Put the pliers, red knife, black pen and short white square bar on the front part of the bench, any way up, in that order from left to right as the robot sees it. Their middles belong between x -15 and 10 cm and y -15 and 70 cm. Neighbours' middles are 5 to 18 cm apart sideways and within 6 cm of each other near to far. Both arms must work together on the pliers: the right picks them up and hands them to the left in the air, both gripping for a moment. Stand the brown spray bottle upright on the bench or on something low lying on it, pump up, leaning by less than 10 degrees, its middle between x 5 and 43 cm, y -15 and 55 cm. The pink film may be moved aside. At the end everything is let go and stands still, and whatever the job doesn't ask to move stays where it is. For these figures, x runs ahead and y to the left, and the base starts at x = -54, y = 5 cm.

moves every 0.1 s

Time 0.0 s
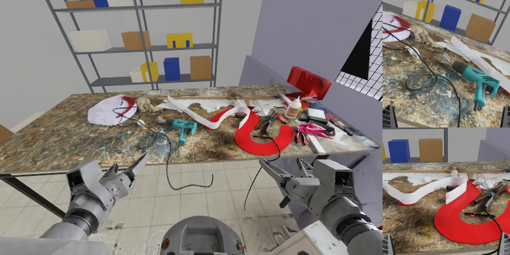C537 R573597334497536593600503502119e549559172 L443601339503538592595469510119e457557174 E500539

B505499499 E502502
B510498500
B514497500
B518495500
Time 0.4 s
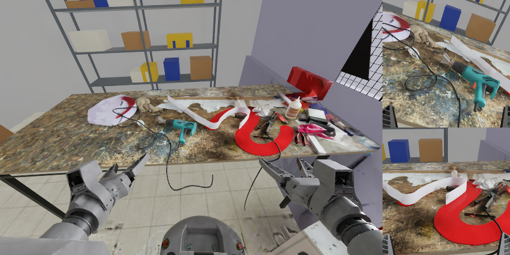C537 R573597334497536593600503502119e549559172 L443601340503538592595469510119e457557174 E500539

B520495500
B521494500
B522494500
B522494500
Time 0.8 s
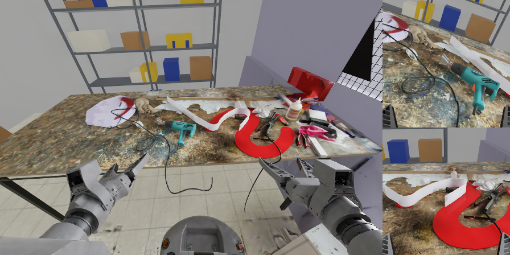C538 R571601330497536593600503501119e547563168 L441606335503538592595469510119e455562169 E500539

B522494500
B522494500
B522494500
B522494500
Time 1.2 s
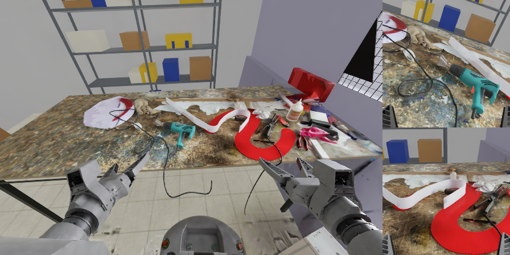C538 R573597332498536593600503501119e548559170 L443601338503538592595469509119e456557172 E500539

B522494500
B522495500
B522495500
B522495500
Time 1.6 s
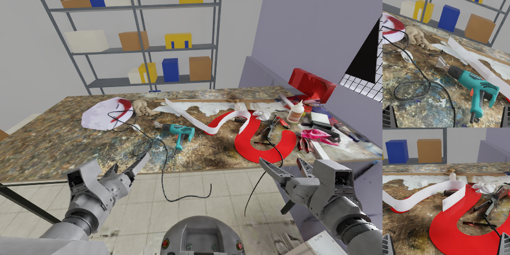C538 R573594328497536593600503502119e550556166 L444599333503538592595469510119e458555167 E500539

B522494500
B521494500
B521494500
B521494500
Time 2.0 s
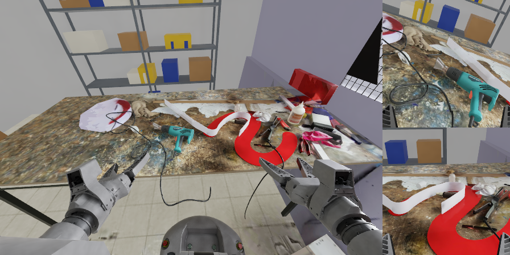C538 R574603335497536593600503502119e550565173 L445607340503538592595469510119e458564175 E500539

B522494500
B522494500
B522494500
B522494500
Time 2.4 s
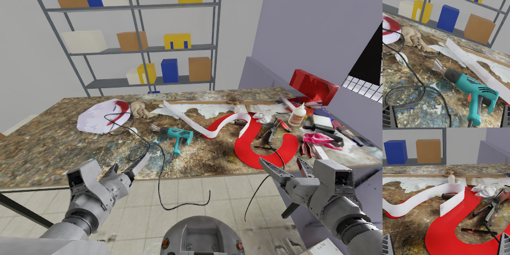C537 R571591331498536593600503500119e545553169 L442595338504538592595469509119e453552172 E500539

B522494500
B522495500
B522495500
B522495500
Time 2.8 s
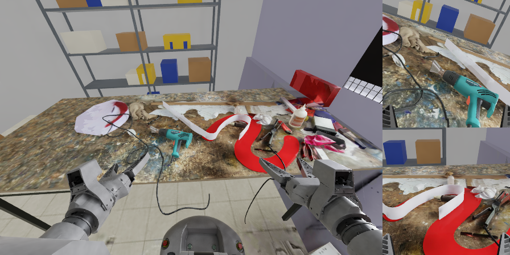C537 R573596335496536593600503503119e550558172 L443600338502538592595469511119e458557173 E500539

B521494500
B521494500
B521494500
B522494500
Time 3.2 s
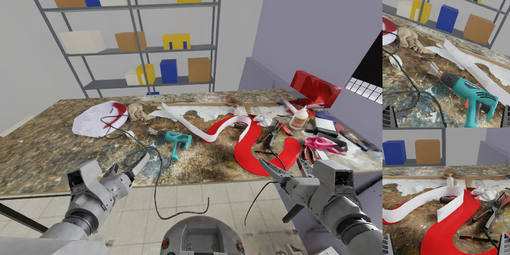C538 R574598331498536593600503501119e549560169 L445602337504538592595469509119e457558172 E500539

B522494500
B522494500
B522494500
B522494500
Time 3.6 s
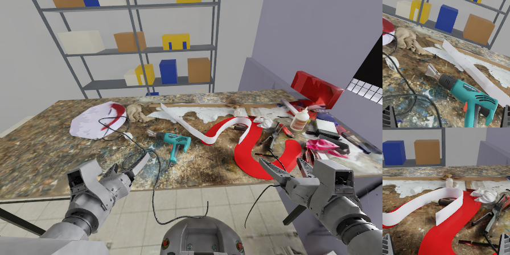C539 R570600330497536593600503502119e546562168 L440604335503538592595469510119e454561170 E500539

B522494500
B522494500
B522495500
B522495500
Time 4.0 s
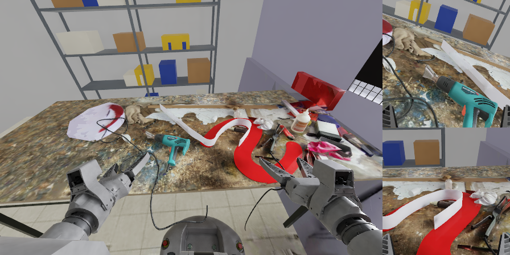C537 R574597334498536593600503501119e549559172 L444601340503538592595469509119e457558174 E500539

B521495500
B521494500
B521494500
B522494500
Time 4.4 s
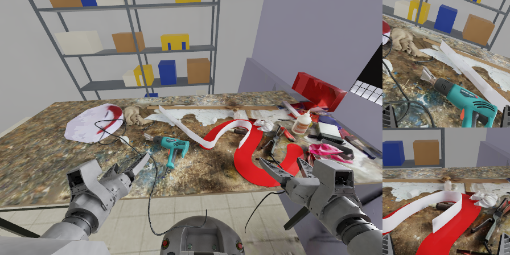C537 R572597335498536593600503501119e547559173 L442601341504538592595469509119e455558175 E500539

B522494500
B522494500
B522494500
B522494500
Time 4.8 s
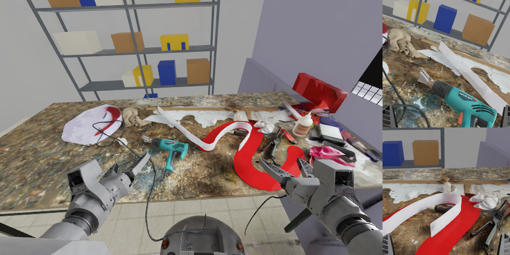C539 R572599331497536593600503502119e548561169 L442603336503538592595469510119e456559170 E500539

B522494500
B522494500
B521495500
B521495500
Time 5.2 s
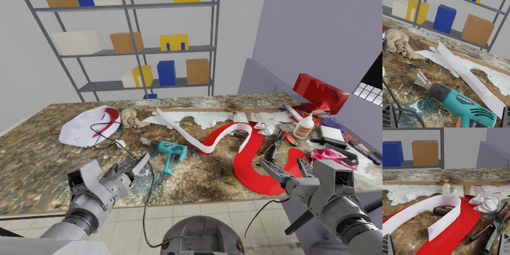C538 R572600333497536593600503502119e548562170 L442604337502538592595469510119e457560172 E500539

B521495500
B522494500
B522494500
B522494500
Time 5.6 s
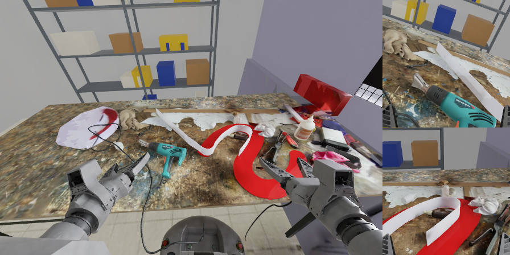C538 R569595331497536593600503502119e546557169 L439599336502538592595469510119e454556170 E500539

B522494500
B522494500
B522494500
B522494500
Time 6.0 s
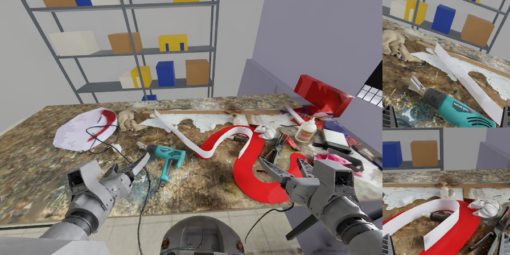C538 R571603334497536593600503502119e547565172 L441607340503538592595469510119e455563174 E500539

B522494500
B521494500
B521494500
B521495500
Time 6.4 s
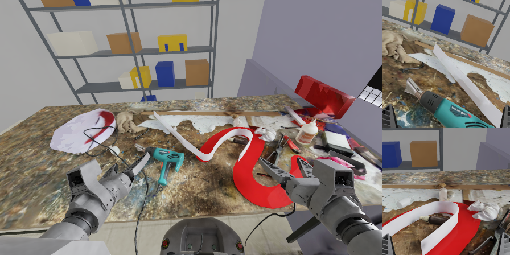C538 R573600330497536593600503502119e549562168 L443604335503538592595469510119e457560169 E500539

B522495500
B522495500
B522494500
B522494500
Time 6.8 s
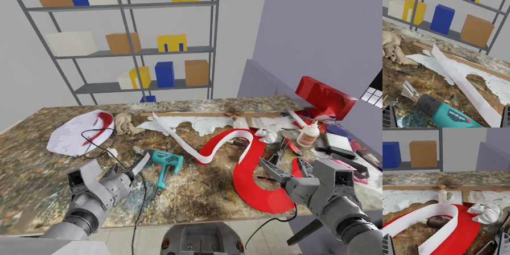C538 R571602334497536593600503501119e547564172 L442606340503538592595469510119e455562174 E500539

B522494500
B522494500
B522494500
B522494500
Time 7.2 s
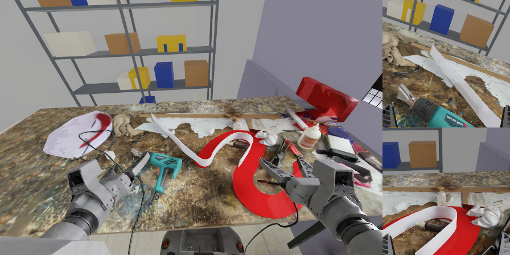C538 R573601334499536593600503500119e546563172 L443605341504538592595469508119e454562175 E500539

B522494500
B522494500
B517496500
B512497500
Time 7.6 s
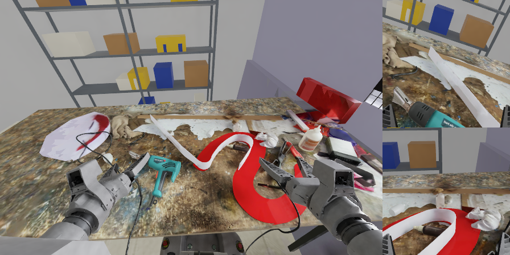C538 R569597332498536593600503501119e544559170 L440601338503538592595469509119e452557172 E500539

B507498500
hold
hold
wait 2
R509505497497502500500
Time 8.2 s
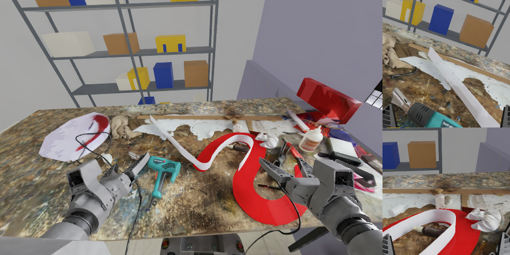C538 R570597331498537593600503501119e544560170 L439601337503538592595469509119e452557172 E500539

R518509493494505500500
R533515488490509501490
R545521484487511501490
R555526481484514502484e502544532
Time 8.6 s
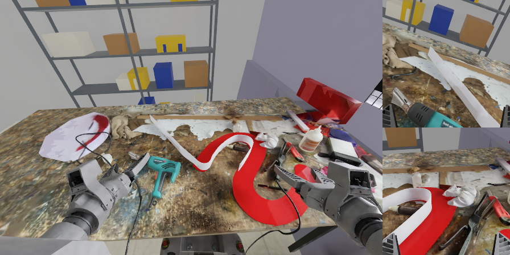C538 R585605326509552585599504487105e543567176 L439601337503538592595469509119e452557172 E500539

R560528480482516504490e509567557
R560527481482516505485
R563529480486517505490e553552557
R537515492489511504495e580524533
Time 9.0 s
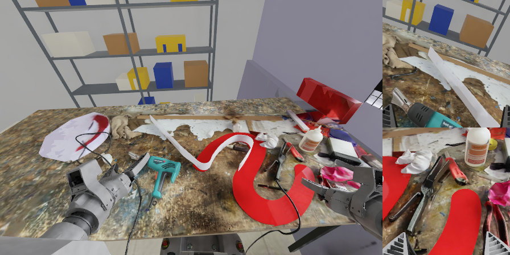C538 R604615319519567571595505469086e550587194 L439601337503538592595469509119e452557172 E500539

R549524488486512505492e599507523
R567533482481515506492e617490518
R573541489482515506493e607488521
R575546498483515505500e592487525
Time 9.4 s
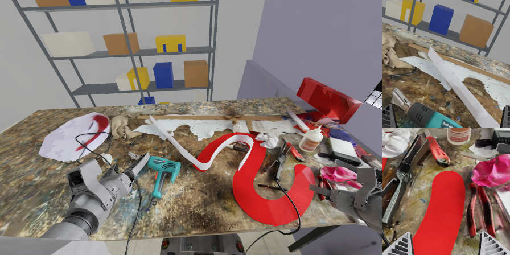C538 R617627317521578559590507458076e574588198 L440601337503538592595469509119e452557172 E500539

R561540504488511503500e567487521
R534522512496505499500
R508509508
R502502504e507496499
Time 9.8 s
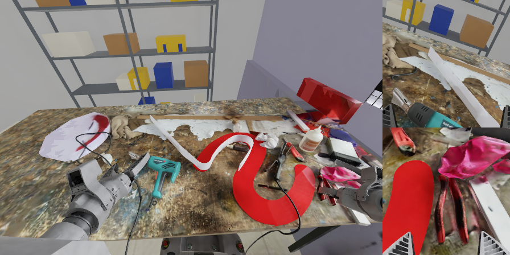C538 R629636320524582552587505452075e589586202 L439601337503538592595469509119e452557172 E500539

R502500501e507495497
R502502498
R501502499
R502501499
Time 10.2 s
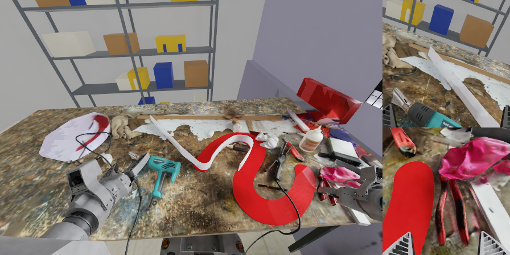C538 R630636320524582552587505451075e590585202 L439601337503538592595469509119e452557172 E500539

hold
hold
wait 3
R506504504499499500500
R512509508
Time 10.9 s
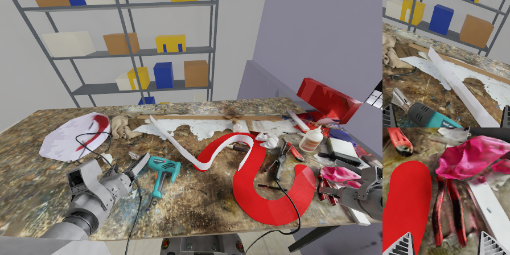C538 R632637321524582551587505451075e592584202 L439601337503538592595469509119e452557172 E500539

R511512511e518489501
R506514511e518488499
R507514509
R505514509
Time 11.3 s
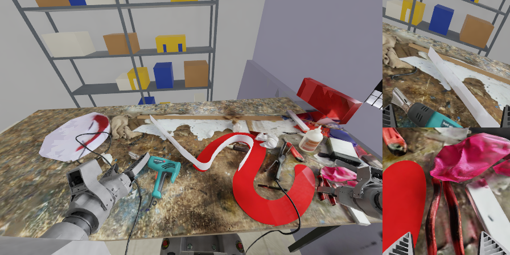C538 R635643324524583551587504452075e596582203 L439601337503538592595469509119e452557172 E500539

R504513511
R504513512
R503512511
R503510511
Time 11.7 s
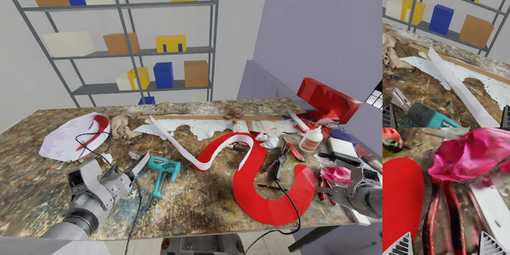C538 R637649327524583551587504452075e597583206 L439601337503538592595469509119e452557172 E500539

R501505507
R500500504
R499499503501499501460
R499499503501499501460
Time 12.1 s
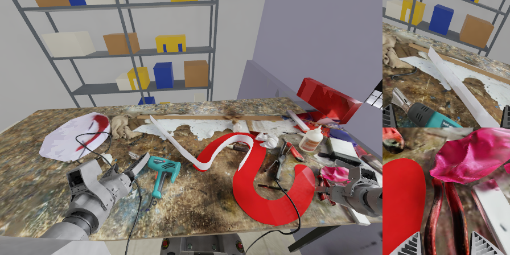C538 R637650329523583552588505452053e597583206 L439601337503538592595469509119e452557172 E500539

R501499501500500500460
R500499500500500500460
R499500501500500500460
R498500501500499500460
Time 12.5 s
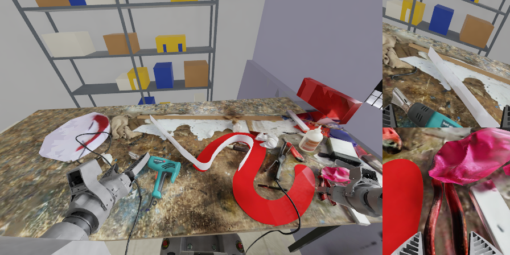C538 R638650329524582551588505452051e597583206 L439601337503538592595469509119e452557172 E500539

R494499494
R491499486
R490500478
R490500476
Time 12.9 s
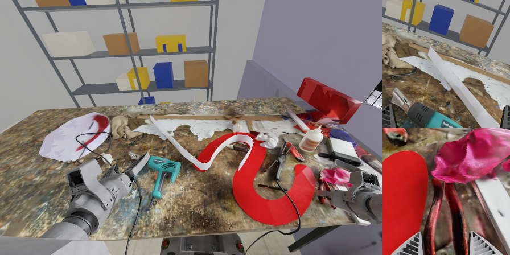C538 R633649324523582552588505453051e595581201 L439601337503538592595469509119e452557172 E500539

R489498475
R489495475
R493482484
R498470493
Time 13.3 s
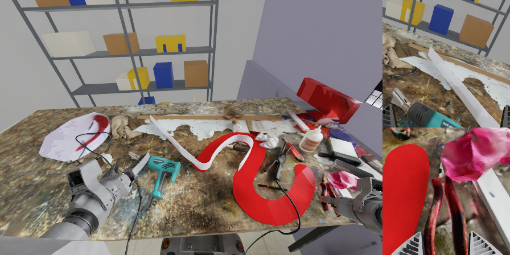C538 R630644317523582552588506452051e592579194 L439601337503538592595469509119e452557172 E500539

R499474497
R499482498
R500491499
R500497500
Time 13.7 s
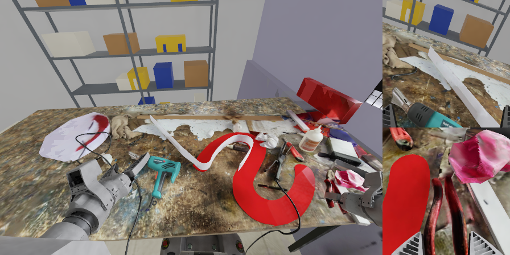C538 R630637316523582552588505452051e593578195 L439601337503538592595469509119e452557172 E500539

hold
hold
R498490500 L503500499499502501500
R497480500 L506501499499504501500
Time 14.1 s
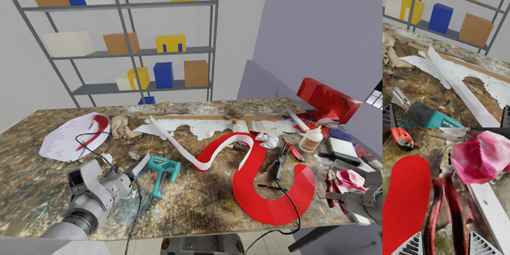C538 R629635316523583551588505452051e595577195 L440601337504539592595470508119e451557171 E500539

R485475505500490500490e522478495 L509500499499507501500e470499497
R472475508500482499490e529469493 L511500499498508502500e461499497
R459487507499475499490 L516502499497511503492
R452495508499471500490 L519501499497513503492
